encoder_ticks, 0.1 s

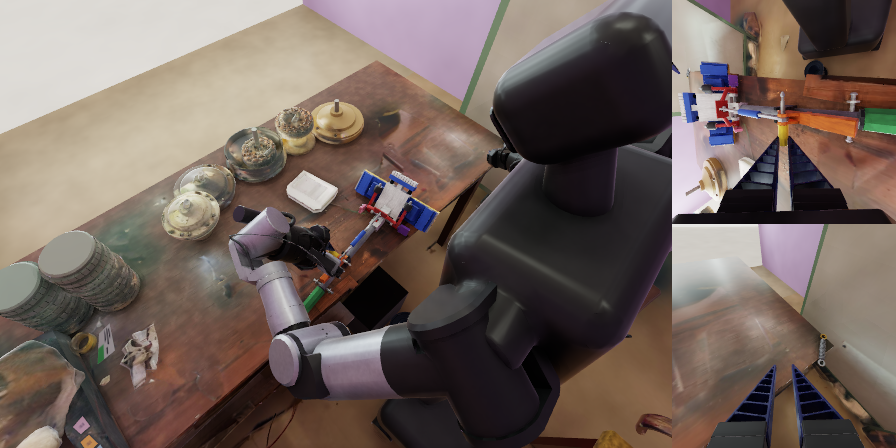R joints 30 -13 -25 -115 -7 33 -68, 230 -567 69, 64 -55 -53, -61 -79 8, 24. L joints -39 29 -20 -75 74 90 -116, 358 77 70, -23 -57 -79, -10 82 -56, 14. Camera 49 386 910, 37 -39 -85, -72 -69 0
2386,1896,1763,741,1963,2419,1276,24,1600,2383,1825,1199,2893,3071,733,14

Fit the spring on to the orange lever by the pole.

2347,1925,1727,796,1991,2406,1305,24,1600,2383,1825,1199,2893,3071,733,0
